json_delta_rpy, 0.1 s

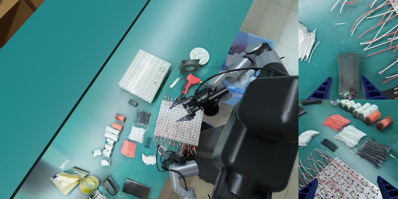R 278 -8 174, 48 72 -50, 83 -56 0, 80. L 189 219 49, 24 -8 -97, -31 -95 0, 42. Camera 314 228 1143, 13 -24 -96, -87 -49 0

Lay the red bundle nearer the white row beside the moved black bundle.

{"left": {"position": {"x": 10.3, "y": -0.6, "z": 4.4}, "rotation": {"roll": 0.0, "pitch": 0.0, "yaw": 0.7}, "grip": 0.37}}
